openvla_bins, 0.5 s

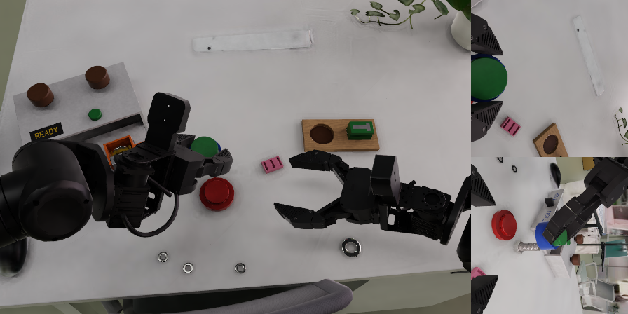R 86 50 750, -87 -11 48, 35 -83 44, 90. L -53 -15 743, 29 -20 94, 91 38 -20, 62. Camera 767, 0 -47 -88

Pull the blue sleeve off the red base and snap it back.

128 128 128 128 128 128 214 138 164 141 133 130 126 48
